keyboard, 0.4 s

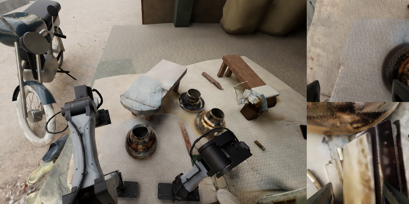R 393 805 338, 11 80 59, 98 2 -21, 55. L -260 537 352, -18 91 38, 93 3 36, 79. Camera 802, 0 74 67, 100 -1 0

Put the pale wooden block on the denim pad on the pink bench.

R> a1 w1 x32
